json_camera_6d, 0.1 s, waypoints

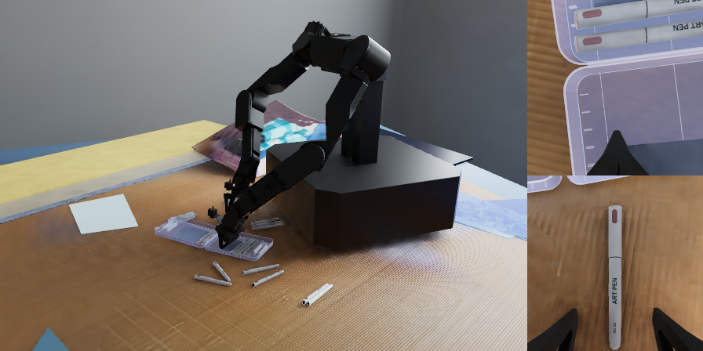R -123 147 2083, -30 94 -15, -83 -19 52, 59. L -150 253 1833, -39 78 48, 53 -24 81, 0. Camera 881, 0 -94 -34
{"right": {"position": [-0.123, 0.147, 2.083], "rotation": [-0.464, -0.285, -0.839, -0.832, -0.186, 0.523], "gripper": 0.059}, "left": {"position": [-0.150, 0.253, 1.833], "rotation": [-0.752, -0.574, 0.324, 0.530, -0.235, 0.815], "gripper": 0.000}}

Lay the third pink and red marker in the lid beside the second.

{"right": {"position": [-0.129, 0.152, 2.082], "rotation": [-0.468, -0.291, -0.834, -0.829, -0.183, 0.529], "gripper": 0.059}, "left": {"position": [-0.144, 0.257, 1.834], "rotation": [-0.763, -0.555, 0.332, 0.529, -0.241, 0.813], "gripper": 0.000}}
